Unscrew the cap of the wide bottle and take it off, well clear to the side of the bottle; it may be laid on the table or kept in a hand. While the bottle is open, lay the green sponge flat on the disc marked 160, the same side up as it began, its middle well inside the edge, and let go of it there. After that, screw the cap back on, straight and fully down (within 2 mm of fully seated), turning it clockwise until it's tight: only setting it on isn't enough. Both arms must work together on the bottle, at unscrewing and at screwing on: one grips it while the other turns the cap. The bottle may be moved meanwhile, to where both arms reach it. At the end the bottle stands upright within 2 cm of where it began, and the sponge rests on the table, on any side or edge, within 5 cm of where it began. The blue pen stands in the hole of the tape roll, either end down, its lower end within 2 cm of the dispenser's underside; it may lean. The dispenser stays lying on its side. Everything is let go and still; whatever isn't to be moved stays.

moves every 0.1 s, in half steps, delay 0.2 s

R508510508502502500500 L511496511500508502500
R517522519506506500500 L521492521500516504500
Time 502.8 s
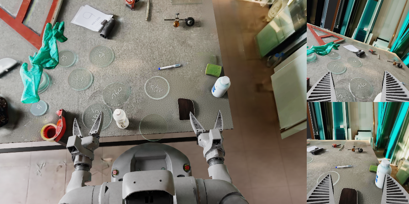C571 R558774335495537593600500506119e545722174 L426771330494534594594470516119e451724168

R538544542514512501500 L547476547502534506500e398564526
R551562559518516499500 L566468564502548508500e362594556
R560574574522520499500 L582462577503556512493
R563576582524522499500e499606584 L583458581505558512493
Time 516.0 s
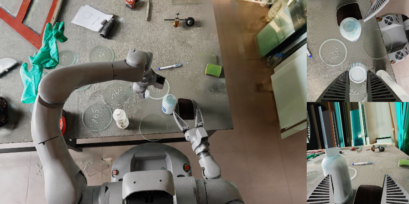C571 R546813352471522593595517526118e562754200 L481785361499600500473500404042e427657315

R576498605464526494500 L373488512500496498490
R571494614464528494500 L373488512
R569492620466528494500 L373490512
R571488626468528494500 L375490513502498498490
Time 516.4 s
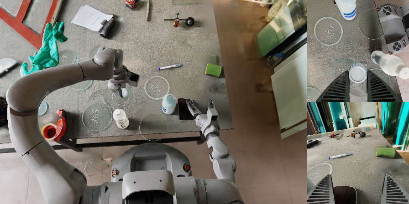C571 R561817367487547588598518505118e566759211 L457784363499600500475499403042e410655309

R566490632468528492500 L377490513
R562492636468528492500 L375490515502496498490
R550490631472524496500 L373492514
R543490623474522498500 L373492512500496500490
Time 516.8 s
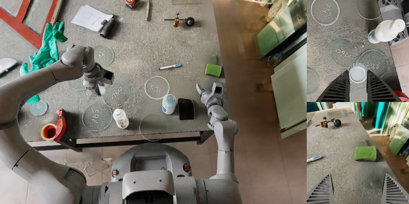C571 R578821389509569572598508480118e560769249 L431783365499600500477500403042e396655300

R533490590482516499500 L381492511
R516486563490508501500 L389494511
R512492529494504500500 L421498507
R509492513 L450500503500498500490
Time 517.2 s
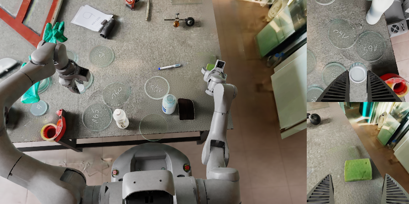C571 R585821409519580557594501466118e552761285 L406781368499600500479500402042e388657293

R506498502e518502497 L474502498e502492498
R506500500e518504495 L488504497e506490500
R512500501 L502494508
R504500498
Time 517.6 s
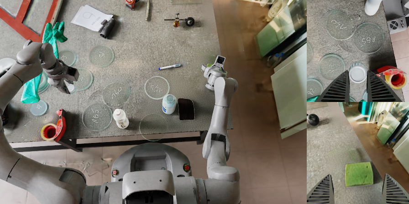C571 R586820411520581555594500466118e553758290 L396781367499600499480499402042e386658292

hold
hold
hold
hold
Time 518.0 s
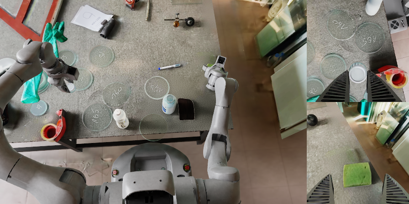C571 R587820411520581555594500465118e554759290 L397781368499600500480500402042e387658292

hold
hold
hold
R502512508502498500500
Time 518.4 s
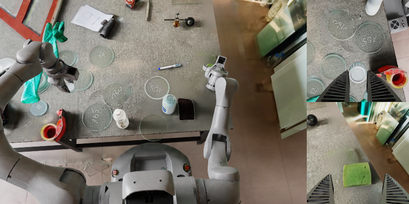C571 R587820411520581555594500465118e554759290 L397781368499600500479500402042e387658292

R503524516502494500500
R513548525498490500500
R522562535498488498500
R528546534500492498500
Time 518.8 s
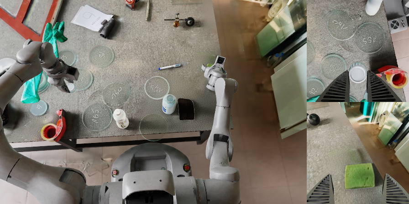C571 R585826414516581556595502470118e558758290 L397781368499600500479500402042e387658292

R526532528500496498500
R515518521
R511506513e514494507
R506500508502500498460e512498501
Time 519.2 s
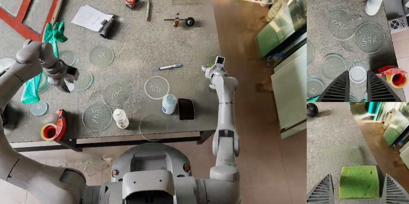C571 R588835419514581556597501474118e563756293 L397781368499600500479500402042e387658292

R510496505502500498460
R504498502500500500460
R500500500500500500467
R498500502500500500467
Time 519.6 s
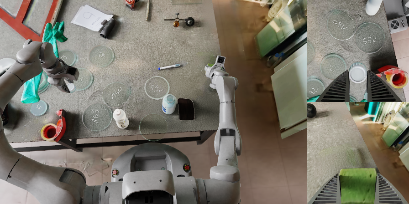C571 R590835420515581557597500474083e564756293 L397781368499600500479500402042e387658292

R496498502500500500467
hold
hold
hold
hold
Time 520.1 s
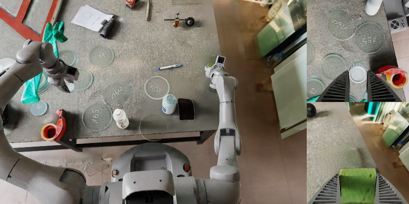C571 R589835420515581557597500474083e564756293 L397781368499600500479500402042e387658292

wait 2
R496488498
R492476498
R468464492500494502490
R445456485500488502490
R413468475500480500490
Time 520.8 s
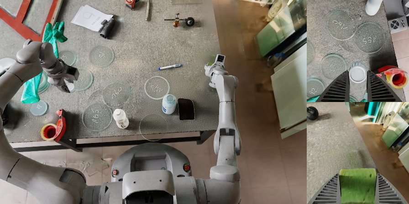C571 R586830420514581558597500476083e563756293 L397781368499600500479500402042e387658292

R390482469498472500490
R372496464498466502490
R368498464498464502490e516512475
R372502462498464500490e519508481
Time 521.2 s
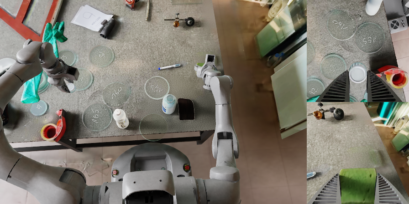C571 R568824416505580559600500491083e562758289 L397781368499600500479500402042e387658292

R386498467500466498490
R378498467500466498490
R374498464498464500490
R374494468498464500490e513490515
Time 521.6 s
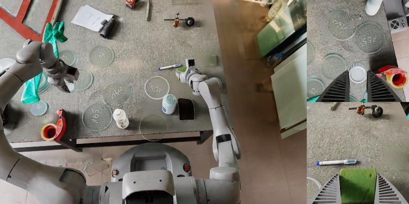C571 R540823409489581558598501517083e564760286 L397781368499600500479500402042e387658292

R377492473500466498490e511488519
R383488479504470500490
R377490475504470502490
R376494471502470500490
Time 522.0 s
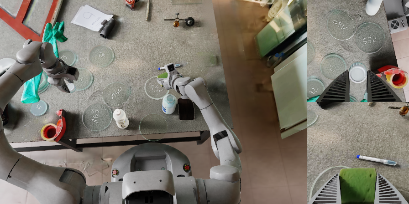C571 R509824400473582551589501545083e564759289 L397781368499600500479500402042e387658292

R371494472502470500490
R371494474502470502490e478480535
R371492474502472502490e476478537
R373490476502472502490
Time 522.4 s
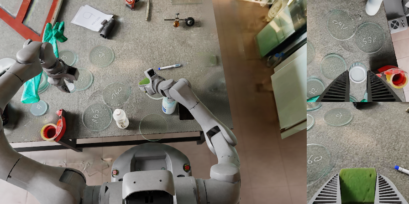C571 R485825393464582545578501562083e560757292 L397781368499600500479500402042e387658292

R367490472502470502490
R379496479504474502490
R385502481504476502490
R415518487502484502490
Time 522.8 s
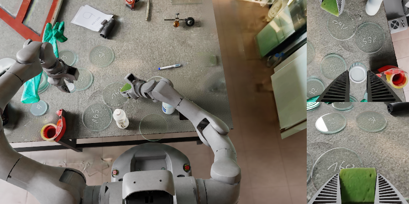C571 R456826384454582535561501579083e551752299 L397781368499600500479500402042e387658292

R438526494502490502490
R466530498
R482526501
R494518504
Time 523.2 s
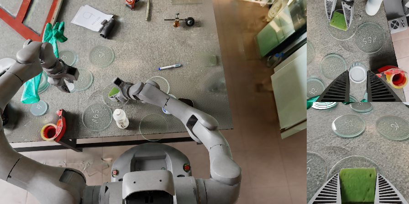C571 R443831381450581531554501584083e544750301 L397781368499600500479500402042e387658292

R498510502
R500506500500500500526
R500504500500500500526
R500504500500500500522
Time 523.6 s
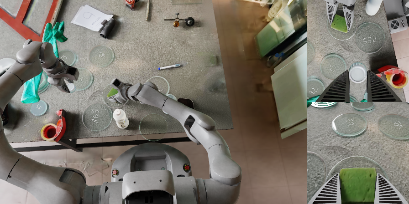C571 R442833382450581531554501584084e542750301 L397781368499600500479500402042e387658292

R500504500500500500505
hold
hold
hold
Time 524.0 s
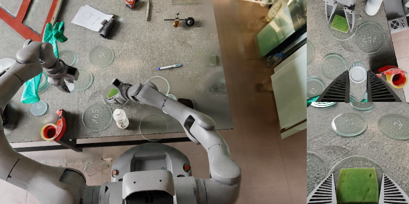C571 R442834382450581531554501584107e542750301 L397781368499600500479500402042e387658292

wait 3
R508484496 L516502499
R514470493 L532502496
R543446483506504504500 L571500492
R566430470510508509500 L601498494502502500490
R597436454515512515500 L621500491500504500490e542472527
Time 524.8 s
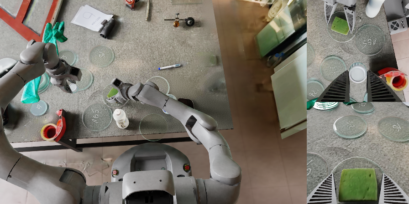C571 R443828381449580533554500584107e547752299 L402781368500600500480500402042e388657293

R611440447521514519500 L631500488e554472535
R616454431525518518506 L631500488500506502490
R613462423525524518506 L631504484500506502490
R608472406523530515505 L629508482
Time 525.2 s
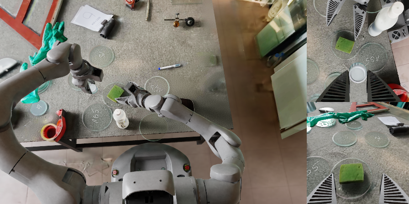C571 R460811374444567549562495578109e570760282 L427780367501600501478501402042e397652298

R601480394523534511500 L629508482498504502490
R593484383521536509500e563470311 L629510482
R589486377519536511500e545456320 L629512482498504502490
R589498389519534513500 L627512484
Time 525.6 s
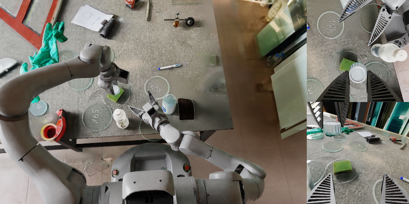C571 R482802359452548574579487560114e590760249 L455780364501600501476501403042e410651306

R590508403521532513500 L629510486500504502490e584530539
R601534446523524517500 L629510486e588534535
R605556478523516521500e493480444 L625516479498504504490
R610564509525510524505e472506468 L627516480
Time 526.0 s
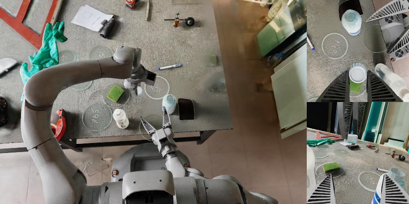C571 R502800340469526591593489535114e596751221 L485781362501600502474502403042e430654314

R599572512521506525505 L627516480
R575548521517504519500 L609522480498504500490
R549526521511502513500 L593528482e580540501
R523510513506502506500 L561524486
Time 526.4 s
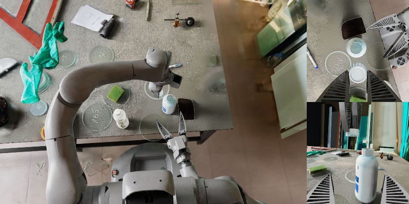C571 R520811341470508595595498530118e592752217 L507783361500600501472501404042e447659317

R511502511 L537522488
R504498506 L516510495
R504498504 L504504496
R502498504
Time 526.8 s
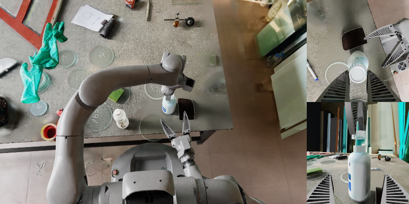C571 R524814343471503595596500529118e589755219 L519787359500600501471501404042e457664317

R502498504
R502498504
R502500504
hold
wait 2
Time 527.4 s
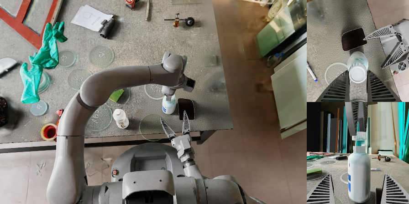C571 R524813343471503596596500529118e589756220 L519787358500600501471501404042e458665317

hold
R497502518
R492502538
R478502569
R470504592
R473500587
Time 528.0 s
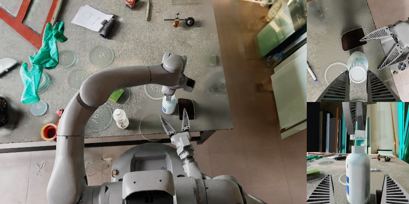C571 R523814348471503596596501529118e588757222 L519787358500600501471501404042e458665317

R478496569
R486498541500500500489
R493500524500500500490e486508505
R496502508500498498460
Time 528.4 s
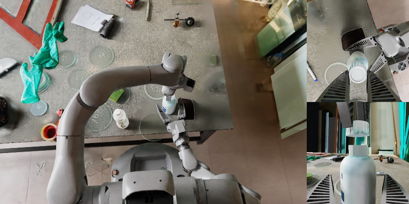C571 R519814363471503596596501529115e583762230 L519787358500600501471501404042e458665317

R500504500500500498460
R498504498500500498465
R498504498500498498466
R498504498500498498466
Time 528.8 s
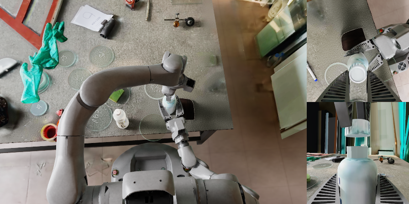C571 R518814366472503596596501528089e582763231 L519787358500600501471501404042e458665317

R498504498500498498466
R500504498
R500504498
R498504498
R498504498
R500504498
R500504498
R500504498
R500504498
R500504498
R500504498
R500504498
R500504498
R500504498
R500498498 L502508500
R500492498 L502514502
R500488498 L502520504
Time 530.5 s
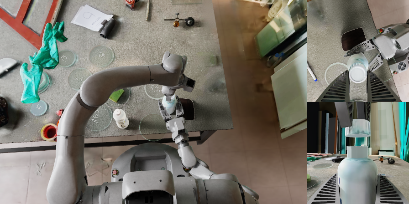C571 R518814366471503596596501529089e582763230 L519787358500600500471500404042e458665317

R502482500 L502526506
R504486500 L502526504
R500488500 L502526504
R498490500 L504520504
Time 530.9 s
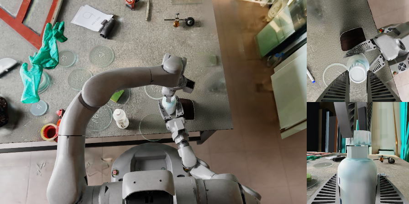C571 R518813365471504596596500529089e583762230 L519791358500600500472500404042e459667317

R498490500 L504514504
R498490500 L504508504500512500490
R498490500 L504502504500522500490
R498492500 L504498504502540498490
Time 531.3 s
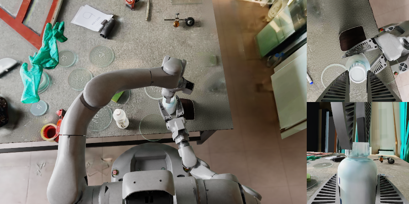C571 R518813365471504596596500529089e584762230 L519795358499600500469500405042e459669318

R498492502 L504498504502556498490
R496492500 L504498502500564500490
R498494500 L504498502500564500490
R498494502 L502498502500562498490
